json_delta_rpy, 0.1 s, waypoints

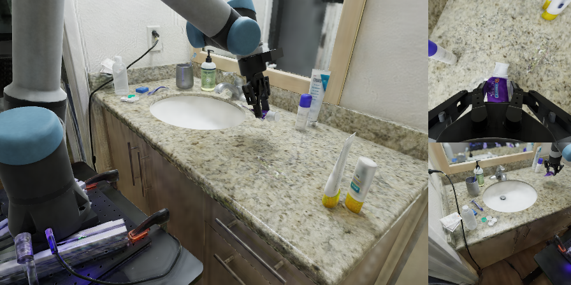R 557 -144 100, 5 -34 -94, -98 -19 1, 46. Camera -93 -545 379, 66 59 -47, 68 -73 3

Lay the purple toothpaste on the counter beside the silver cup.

{"arm": {"position": {"x": 50.4, "y": 111.2, "z": 15.8}, "rotation": {"roll": 1.8, "pitch": -0.6, "yaw": 25.5}, "grip": 0.08}}
